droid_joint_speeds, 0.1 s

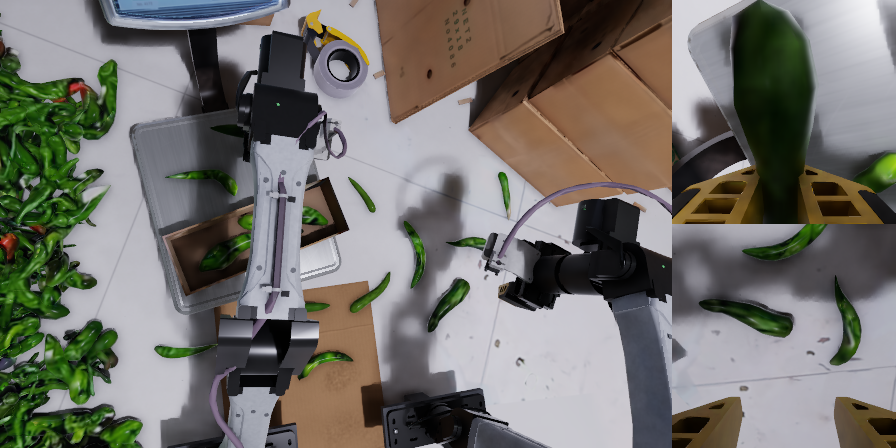R joints -22 94 76 -74 0 -82, 264 -293 227, -2 1 -100, 87 -49 -2, 45. L joints -9 144 140 -73 0 91, 530 106 186, 23 -2 -97, -96 17 -23, 13. Camera 314 177 851, 9 -26 -96, -9 -96 25

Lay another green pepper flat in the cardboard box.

[0.00, 0.00, 0.00, 0.00, 0.00, 0.00, 0.52, 0.01, 0.01, -0.01, 0.01, -0.01, 0.03, 0.91]
